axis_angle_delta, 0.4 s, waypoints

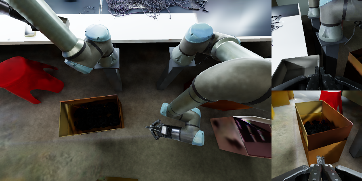R -462 -8 502, 19 76 -62, 97 -24 0, 0. L 144 573 750, -13 -83 -54, -97 21 -10, 4. Camera -445 103 1296, 30 -4 -95, -4 -100 3

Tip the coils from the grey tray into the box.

right position: 0.0 0.0 0.0; rotation: -0.98 0.22 0.03 0.2
left position: 8.8 -9.9 -1.4; rotation: -0.88 0.20 -0.42 9.3; gripper: 0.0
